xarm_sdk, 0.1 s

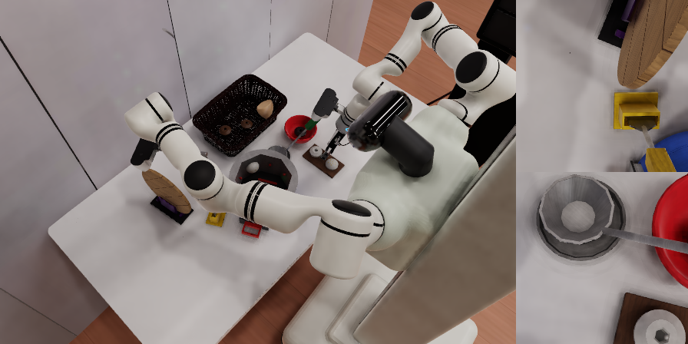R 280 -190 58, 24 5 -97, 26 -97 1, 53. L 388 207 197, -19 -18 -97, 47 -88 7, 32. Camera -96 540 1202, 36 -39 -85, -74 -68 0
right.set_servo_cartesian([279.9, -189.9, 57.7, 179.4, -14.4, 14.9])
right.set_gripper_position(733)
left.set_servo_cartesian([388.5, 207.3, 197.1, 175.9, 14.5, 27.3])
left.set_gripper_position(436)

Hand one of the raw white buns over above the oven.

right.set_servo_cartesian([297.8, -183.0, 51.7, 179.8, -14.4, 14.9])
right.set_gripper_position(743)
left.set_servo_cartesian([388.5, 207.3, 197.1, 175.9, 14.5, 27.4])
left.set_gripper_position(447)
